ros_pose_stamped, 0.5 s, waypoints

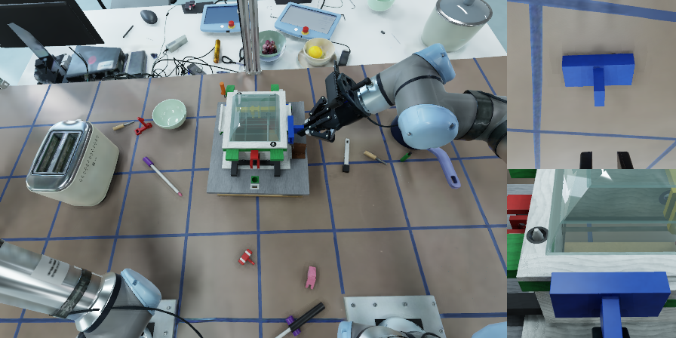R 544 -138 241, 4 71 -71, 100 -4 1, 10. L 287 902 127, -69 -13 -71, 19 -98 0, 18. Camera 182 -28 795, 41 4 -91, -2 -100 -6
right_pose: {position: {x: 0.5439, y: -0.1382, z: 0.2410}, orientation: {x: -0.667, y: -0.640, z: -0.278, w: 0.262}}
right_gripper: {position: 0.0102}
left_pose: {position: {x: 0.2871, y: 0.9016, z: 0.1269}, orientation: {x: 0.921, y: 0.090, z: -0.378, w: 0.034}}
left_gripper: {position: 0.0180}

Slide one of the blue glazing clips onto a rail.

right_pose: {position: {x: 0.5541, y: -0.1386, z: 0.2409}, orientation: {x: -0.664, y: -0.641, z: -0.279, w: 0.265}}
right_gripper: {position: 0.0002}
left_pose: {position: {x: 0.2872, y: 0.9017, z: 0.1269}, orientation: {x: 0.920, y: 0.089, z: -0.379, w: 0.035}}
left_gripper: {position: 0.0174}
